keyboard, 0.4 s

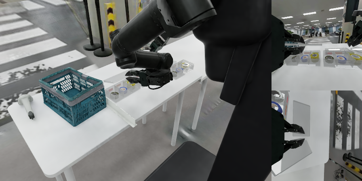R 94 651 1317, -35 88 33, 70 0 72, 23. L -44 586 969, -68 33 65, 20 94 -27, 12. Camera 709, 0 58 82, 100 0 0

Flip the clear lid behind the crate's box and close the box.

L> f34 s2 i2 j2 x12
